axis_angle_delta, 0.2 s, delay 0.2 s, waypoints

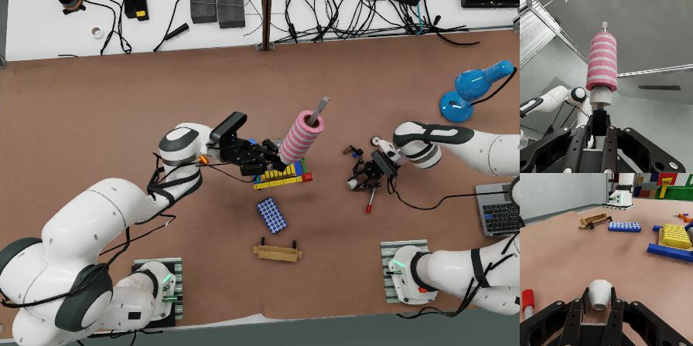R 333 -325 30, -45 74 -50, 86 52 0, 36. L 353 9 508, -39 -81 44, -67 58 47, 23. Camera 237 72 1203, 14 -1 -99, -7 -100 0

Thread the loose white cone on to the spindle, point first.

right position: 0.8 0.2 -0.9; rotation: 0.04 1.00 -0.01 0.8; gripper: 0.0
left position: 0.0 0.0 0.0; rotation: 0.37 -0.64 0.67 0.5; gripper: 0.0
